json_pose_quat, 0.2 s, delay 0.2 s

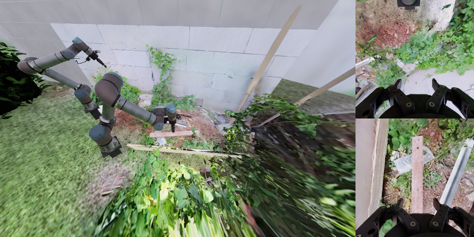R 570 -624 140, 9 3 -100, 65 76 8, 87. L 379 428 540, 47 -2 -88, 2 100 -1, 88. Camera 137 -1172 998, 47 52 -71, 74 -67 0
{"right": {"position": [0.570, -0.624, 0.140], "rotation": [0.039, 0.347, 0.936, 0.030], "gripper": 0.087}, "left": {"position": [0.379, 0.428, 0.540], "rotation": [0.241, 0.009, 0.970, -0.009], "gripper": 0.088}}

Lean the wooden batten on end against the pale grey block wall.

{"right": {"position": [0.574, -0.625, 0.079], "rotation": [0.061, 0.345, 0.934, 0.072], "gripper": 0.088}}
